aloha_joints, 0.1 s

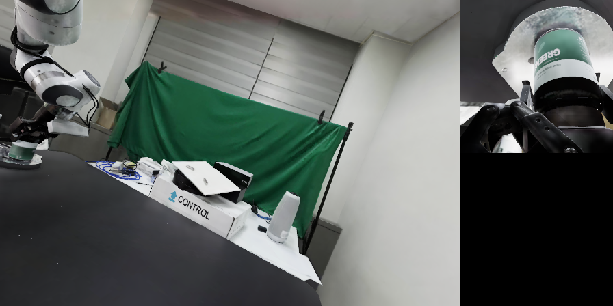R joints 17 61 20 -71 19 143 -80, 657 471 93, -1 50 -87, -100 -2 0, 68. Camera 88 -362 348, 98 20 -3, 20 -91 37
[0.297, 1.067, 0.342, -1.247, 0.329, 2.496, -1.398, 0.81]

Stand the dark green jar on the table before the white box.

[0.295, 1.057, 0.343, -1.257, 0.330, 2.497, -1.397, 0.67]
